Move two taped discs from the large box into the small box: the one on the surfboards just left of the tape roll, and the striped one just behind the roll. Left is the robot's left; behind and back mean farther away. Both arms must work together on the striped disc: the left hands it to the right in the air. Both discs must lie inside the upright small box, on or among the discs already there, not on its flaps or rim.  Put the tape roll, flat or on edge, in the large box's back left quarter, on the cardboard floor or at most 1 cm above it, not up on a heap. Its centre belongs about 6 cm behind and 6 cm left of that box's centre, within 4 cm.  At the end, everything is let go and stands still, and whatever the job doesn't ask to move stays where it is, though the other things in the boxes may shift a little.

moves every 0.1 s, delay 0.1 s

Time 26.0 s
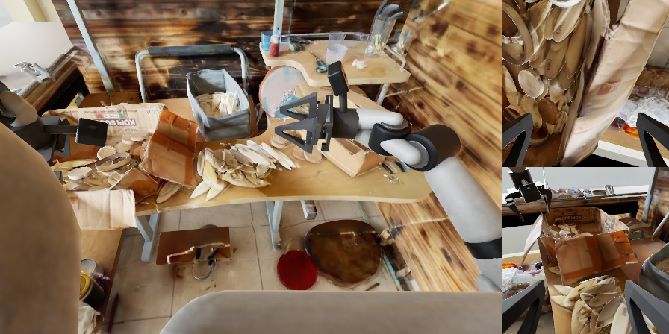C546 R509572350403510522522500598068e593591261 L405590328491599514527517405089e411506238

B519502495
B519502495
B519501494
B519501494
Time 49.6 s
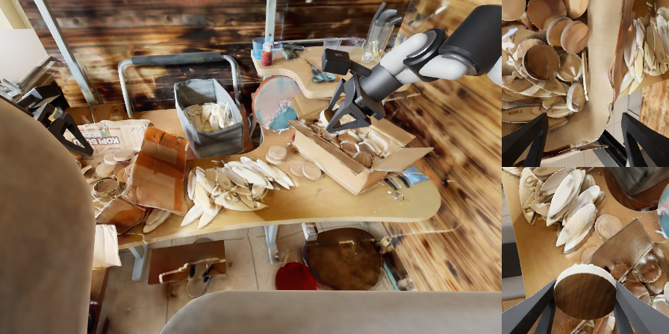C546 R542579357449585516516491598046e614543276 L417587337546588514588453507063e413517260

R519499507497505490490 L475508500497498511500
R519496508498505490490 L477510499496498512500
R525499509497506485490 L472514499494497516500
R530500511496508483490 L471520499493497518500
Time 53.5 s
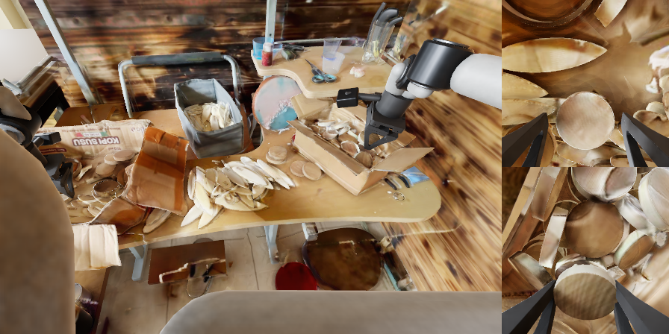C546 R572599365494599513535490593046e609536281 L392616335497600500598503520056e418525274

R497501499500499500512 L500502499499500500460
R498500499 L499501498499500500460
R498500499 L499502498500500500460
R498501499 L500502498500500500460
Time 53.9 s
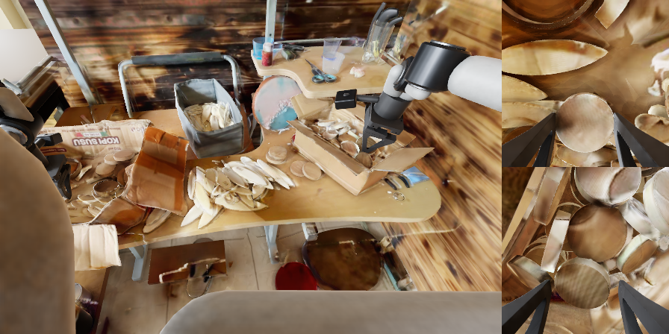C546 R571599365493599513534490593058e609536281 L392617335497600499598503520049e418525274

L500501498
R499489499 L501491499
R499478499 L502481499
R499464500 L506472500505505500490
R500453500 L507466504512509500490
R500459500 L507467502514509500490
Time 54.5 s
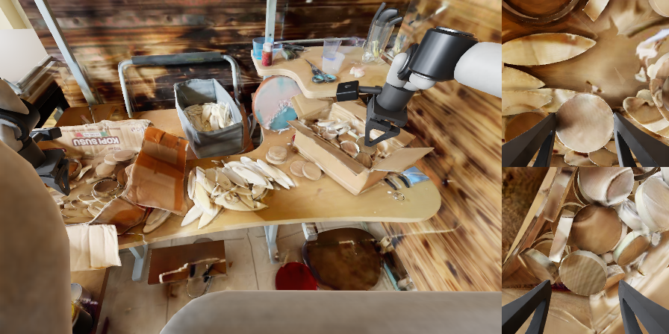C546 R571592364494599513533490594058e609532281 L395611335498600503599502515049e418522271

R499469500 L505467501513508500490
R499485498 L504477501509506500490
R500495498 L502485501505504500490
R500499498 L501490501503503500490
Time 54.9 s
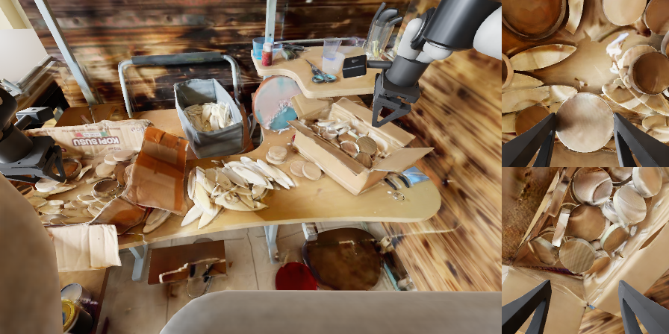C546 R570581365494599514533488594058e608527280 L397601336499598517600500506049e416514260

R499499498 L503493501503502500490
R499499497 L501494501
R499499497 L500497500
L499498500
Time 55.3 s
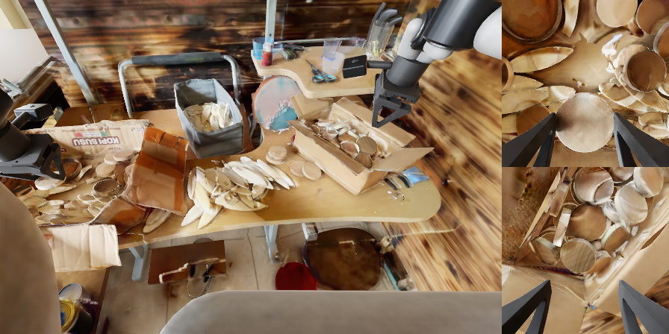C546 R570581365494599514533489594058e608527280 L398600336500598520600500503049e416513258

L500498501
L500498501
L500498501
hold
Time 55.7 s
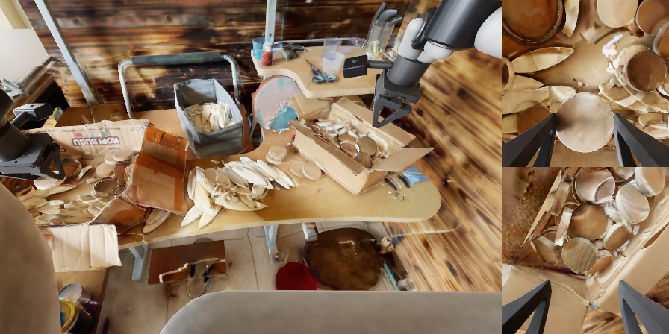C546 R570581365494599513533490594058e608527280 L398599336500598520600500503049e416513258

hold
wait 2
R510499492 L512494503501505500490
R519497484 L524489506502511500490
R529497480 L532485509502514500490
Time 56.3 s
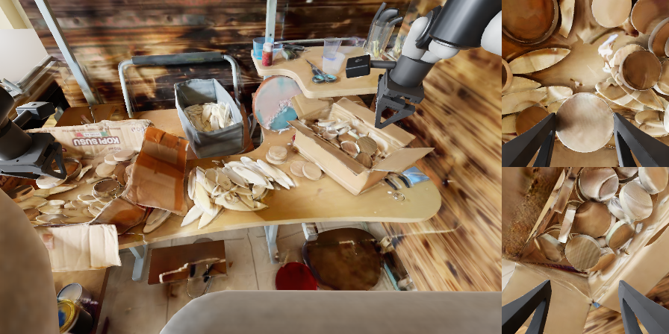C546 R572580362493599512534491594058e610525278 L401598336500598521600500499049e416512257

R531498478 L533485509502514499490
R530498479 L531487508502513499490
R530498480 L533489507502513500490
R530498479 L534490507502514500490
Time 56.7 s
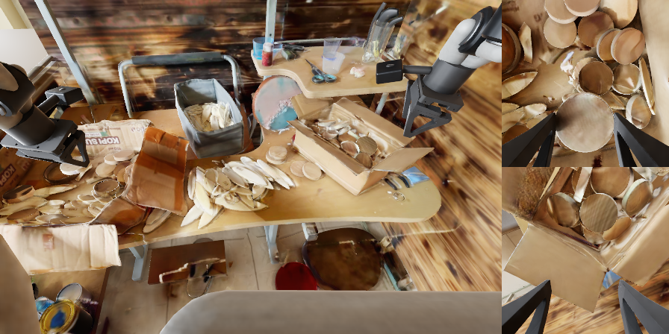C546 R583579353493599512534491594058e615520266 L413592340505597524598500480049e417510256

R529498479 L533490507502513499490
R523498485 L534492508502513500490
R517498490 L536494508502514500490
R512499492 L536496508501514499490
